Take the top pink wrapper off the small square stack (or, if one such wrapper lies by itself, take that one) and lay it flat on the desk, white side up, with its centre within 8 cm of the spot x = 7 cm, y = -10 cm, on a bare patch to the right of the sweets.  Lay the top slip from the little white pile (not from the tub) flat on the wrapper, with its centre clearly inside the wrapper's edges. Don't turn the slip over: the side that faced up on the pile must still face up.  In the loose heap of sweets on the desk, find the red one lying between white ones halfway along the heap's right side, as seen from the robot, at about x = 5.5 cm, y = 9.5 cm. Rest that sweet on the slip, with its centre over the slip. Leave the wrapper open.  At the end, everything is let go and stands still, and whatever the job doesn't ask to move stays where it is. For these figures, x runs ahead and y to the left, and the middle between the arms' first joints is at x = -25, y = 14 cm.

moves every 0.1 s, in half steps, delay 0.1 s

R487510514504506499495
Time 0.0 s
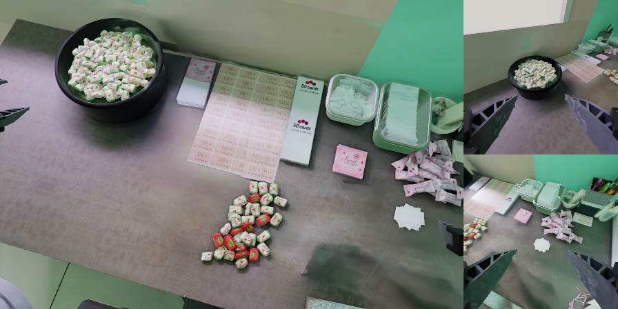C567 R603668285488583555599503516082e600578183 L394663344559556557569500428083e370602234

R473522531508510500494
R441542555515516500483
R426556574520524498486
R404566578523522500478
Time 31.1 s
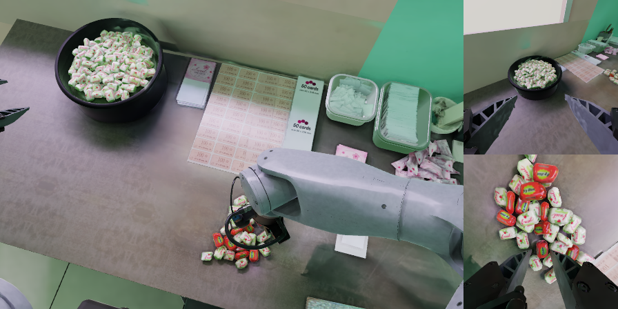C567 R518708293500600500454500589030e580607264 L394663344559556557569500428083e370602234

R501508498
R501510498
R501506498
hold
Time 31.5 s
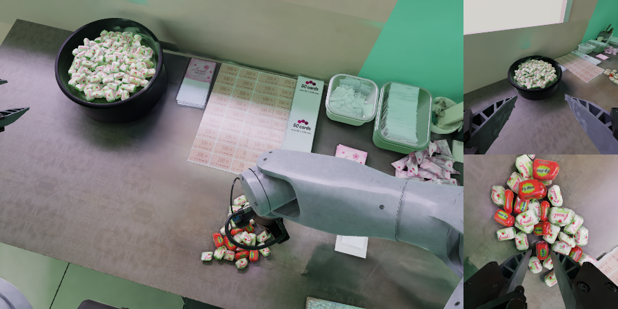C567 R518710293500600500454500589030e579608264 L394663344559556557569500428083e370602234

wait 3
R500502500500500500495
R500502500500500500495
R500500500500500500492
R500500500500500500492
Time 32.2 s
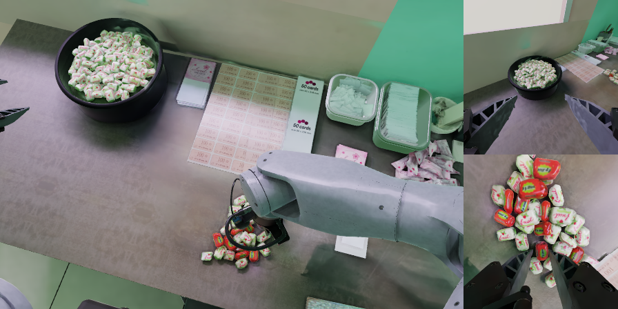C567 R518710293500600500454500589023e579608264 L394663344559556557569500428083e370602234

R500500500500500500492
R500500500500500500492
R500500500500500500495
R500500500500500500495
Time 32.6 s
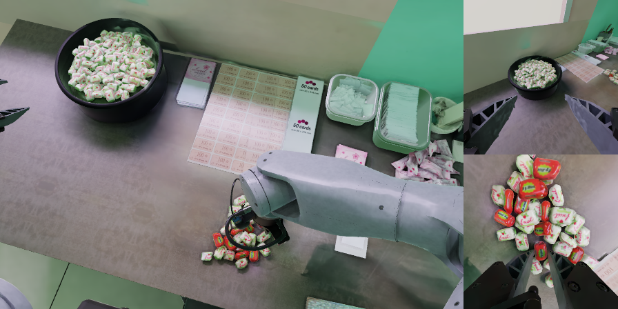C567 R518710293500600500454500589020e579608264 L394663344559556557569500428083e370602234

R500500500500500500506
hold
hold
hold
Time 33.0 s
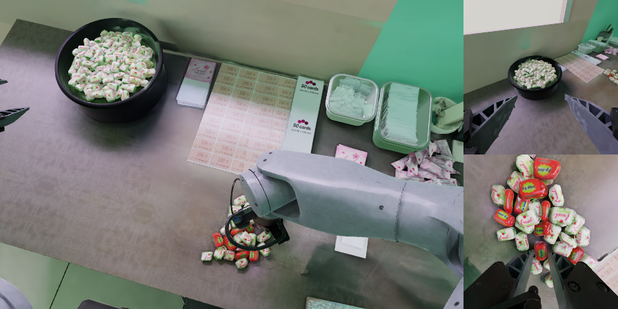C567 R518710293500600500454500589020e579607264 L394663344559556557569500428083e370602234

R500492500
R502482499
R516460491
R529442485
R563444482502486499500
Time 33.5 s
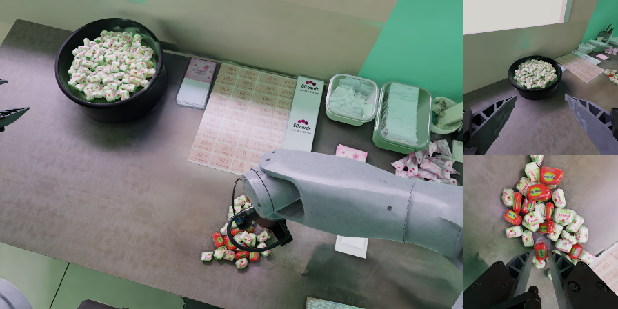C567 R520705291500600499453501589020e582604262 L394663344559556557569500428083e370602234

R590454480502472501500
R617474481500462500500
R629488485501454498500
R630498487501454498500
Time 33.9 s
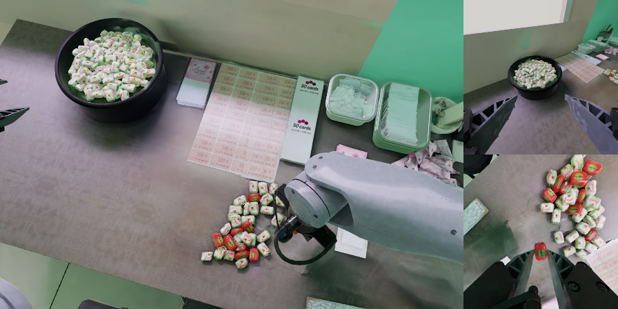C567 R538698287500600500432500573020e594595251 L394663344559556557569500428083e370602234

R623502487500454500500
R603516489500472500500
R587530491501488498500
R558538491
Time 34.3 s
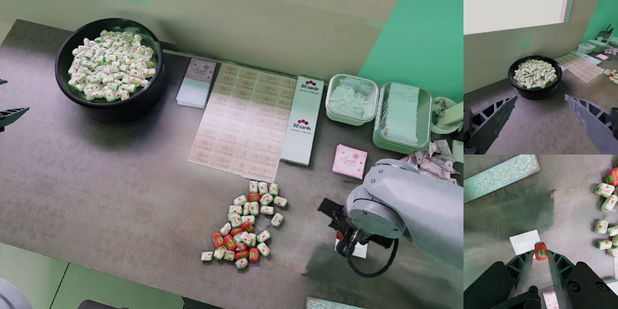C567 R562701285500600501413500549020e601591238 L394663344559556557569500428083e370602234

R537542491
R517532493
R508524493
R501514498
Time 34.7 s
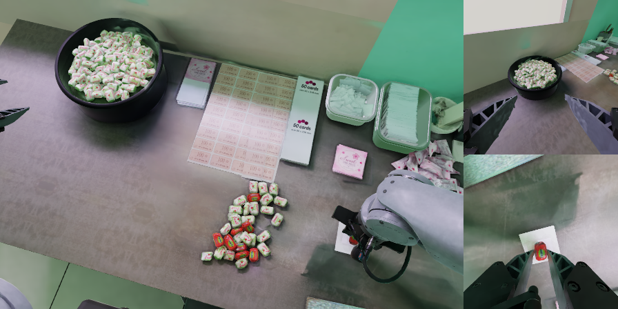C567 R566707283501600501413500549020e602592236 L394663344559556557569500428083e370602234

R502510499
R501506502
hold
hold
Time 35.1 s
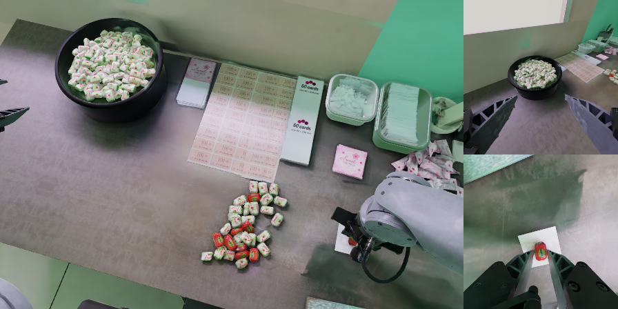C567 R566709283501600500413500549020e601593237 L394663344559556557569500428083e370602234

hold
R500500500500502500518
R500500500500500500518
R500500500500500500510
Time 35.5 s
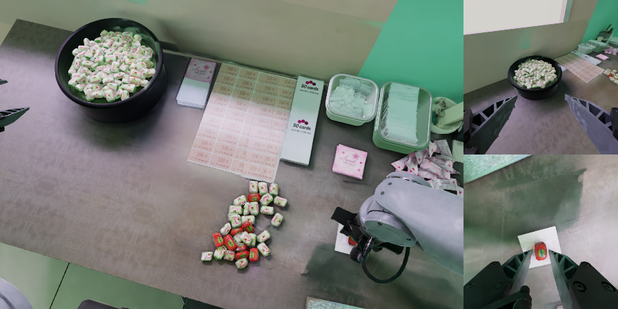C567 R567709283501600501413500549036e601593237 L394663344559556557569500428083e370602234

hold
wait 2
R500494500
R500490500
R502468499
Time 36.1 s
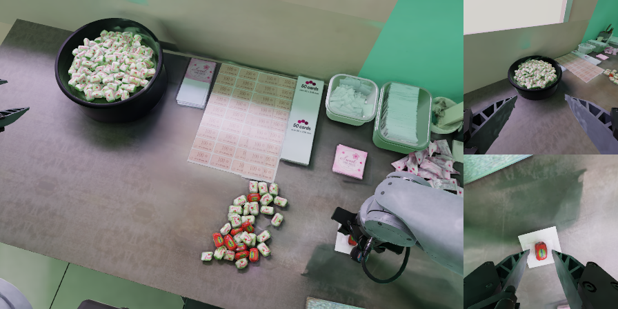C567 R567709283501600500413500549037e602593236 L394663344559556557569500428083e370602234

R503448497
R511426495
R519414488
R520428490
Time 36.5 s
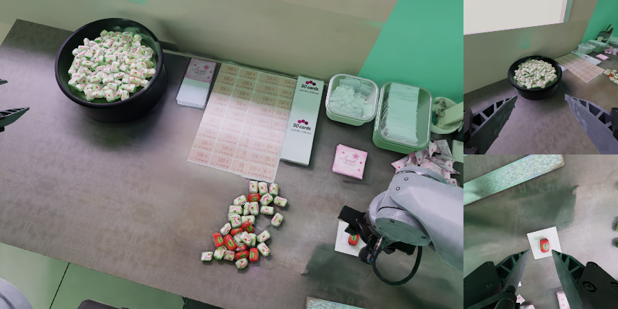C567 R568698281501600499413501549037e604589230 L394663344559556557569500428083e370602234

R515448494
R508474498
R502490501
hold
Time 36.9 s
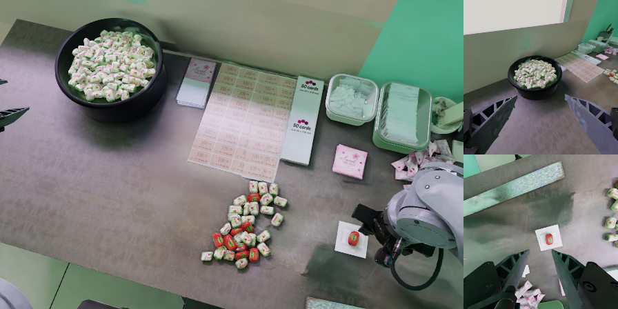C567 R571689280501600500413500550037e605586222 L394663344559556557569500428083e370602234

hold
hold
hold
hold
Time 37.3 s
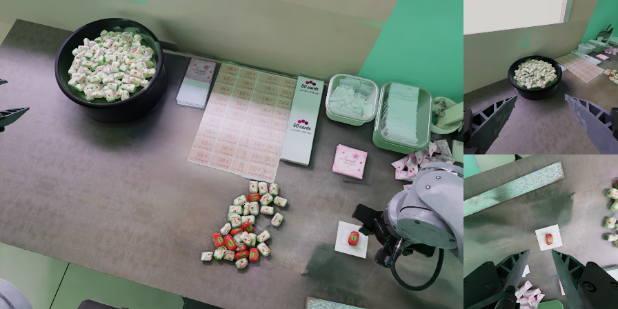C567 R571689280501600500413500549037e606586222 L394663344559556557569500428083e370602234

hold
hold
hold
hold
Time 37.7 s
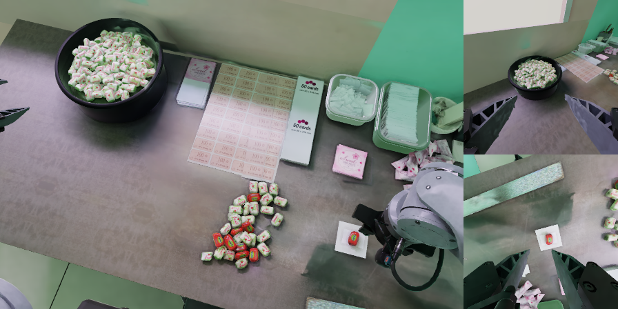C567 R571689280501600500413500549037e606586222 L394663344559556557569500428083e370602234

hold
hold
hold
hold
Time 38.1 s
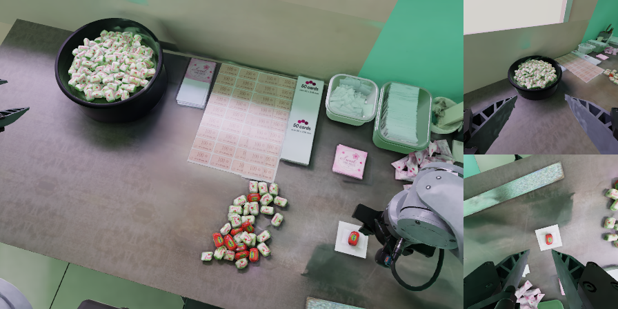C567 R571689280501600500413500549037e606586222 L394663344559556557569500428083e370602234

done
